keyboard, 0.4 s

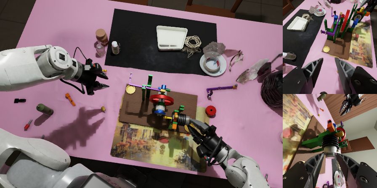R 216 813 146, -59 34 73, 9 -87 48, 34. L -154 755 313, 54 84 7, 12 0 -99, 33. Camera 960, 0 95 33, 100 0 0

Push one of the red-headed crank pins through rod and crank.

R> d6 r3 s7 x1
